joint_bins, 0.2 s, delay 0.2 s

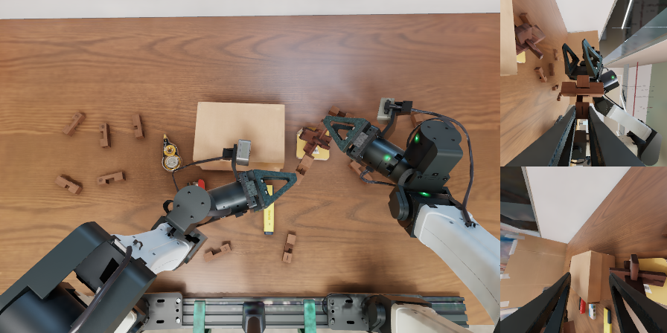R joints -4 87 31 29 -46 47, 369 -159 155, 67 67 -31, 7 -48 -87, 53. L joints -40 105 23 83 34 -91, 254 -66 173, 31 -95 1, -2 1 100, 17. Camera 145 4 705, 25 1 -97, 0 -100 -1

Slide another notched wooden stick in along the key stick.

118 121 129 106 140 99 147 128 131 128 131 128 128 0
